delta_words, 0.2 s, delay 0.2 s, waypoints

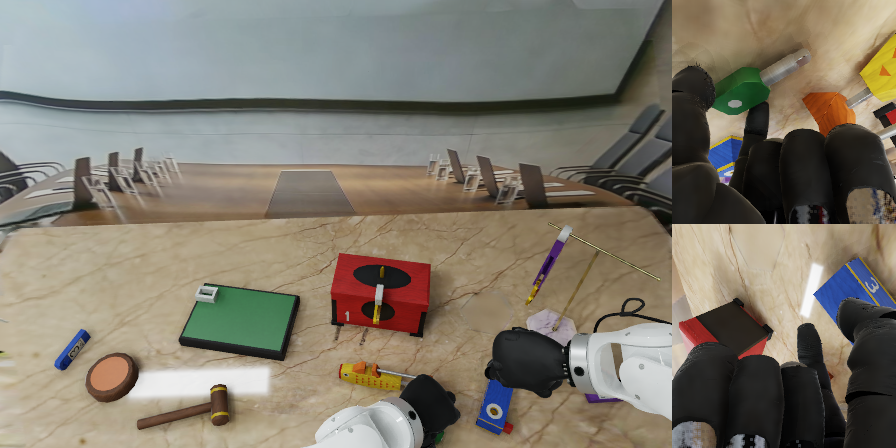R 286 731 380, 8 99 15, 89 0 -46, 25, tips 7 -129 187, 10 -163 188, -3 -130 114, 11 -124 105, 25 -126 96. L 151 802 297, 21 97 -15, 53 1 85, 36, tips -21 132 203, -17 169 190, -25 138 99, -4 131 97, 12 130 94. Camera 810, -1 71 70, 100 2 0

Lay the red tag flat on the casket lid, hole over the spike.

R right 0 tipaway 1 open 3t501499499i501501499 L left 5 up 23 away 2 tipaway 0 open 6t499499500i499501500
